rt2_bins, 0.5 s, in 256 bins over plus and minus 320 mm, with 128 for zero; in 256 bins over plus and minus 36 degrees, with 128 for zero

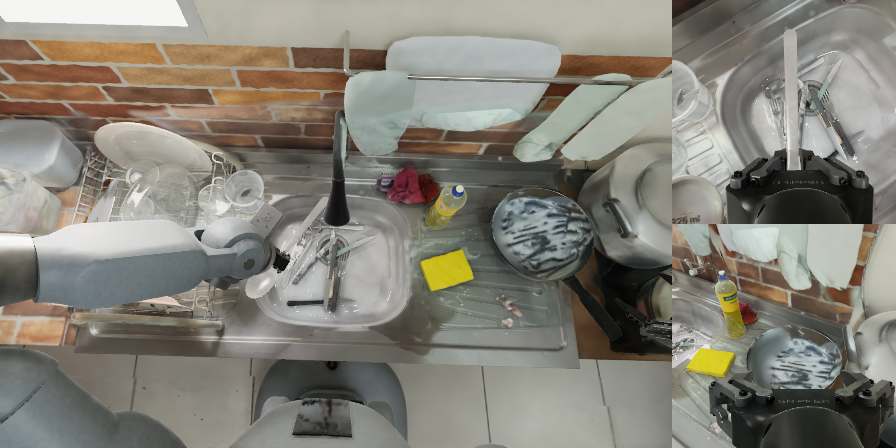R 306 -578 364, 70 40 -59, 49 -87 0, 102. L 372 114 242, 20 -13 -97, -54 -84 0, 16. Camera 178 -13 1127, 29 1 -96, 3 -100 0

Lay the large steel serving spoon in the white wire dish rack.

0 128 128 128 128 128 128 0 138 134 180 109 99 133 255
